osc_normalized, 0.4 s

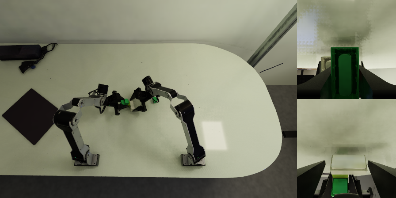R 334 56 33, -19 74 -65, -97 -25 0, 81. L 337 91 39, 17 -77 -61, 97 22 0, 31. Camera -105 -32 943, 47 -2 -88, 0 -100 2

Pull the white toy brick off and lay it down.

[-0.030, 0.009, 0.001, -0.007, -0.001, -0.008, -0.14, 0.000, 0.000, 0.001, 0.000, 0.003, 0.001, 0.60]
